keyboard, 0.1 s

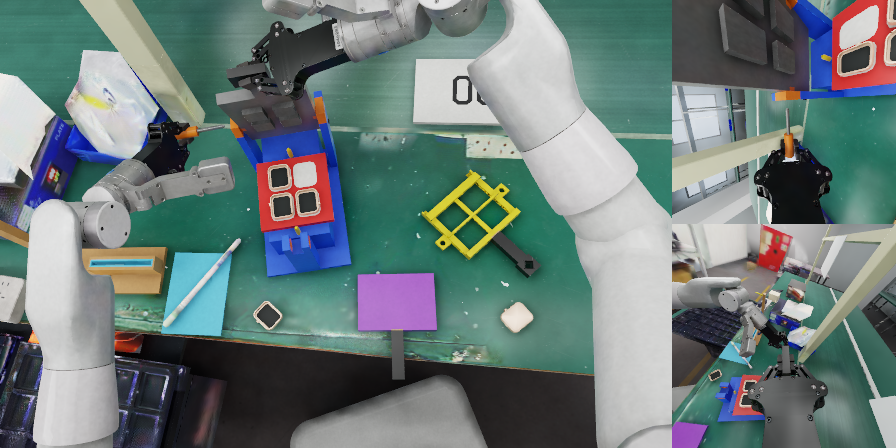R -166 497 392, -93 36 -2, -13 -28 95, 12. L -332 677 426, 17 55 82, 7 82 -56, 15. Camera 857, -11 93 35, 99 12 0

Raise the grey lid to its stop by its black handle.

R> x4 L> a1 x15
